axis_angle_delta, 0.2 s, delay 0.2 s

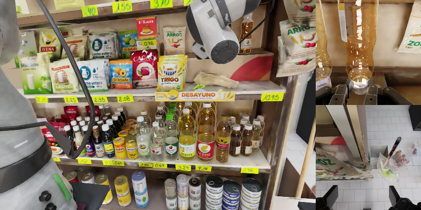R 349 -370 615, 47 -1 -88, -3 -100 -1, 88. L 616 -83 588, 97 4 26, -4 100 1, 29. Camera -206 -14 556, 91 20 -37, 18 -98 -8

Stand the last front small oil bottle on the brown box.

left position: 0.1 -0.2 -0.2; rotation: -0.45 0.37 -0.81 0.4; gripper: 0.0
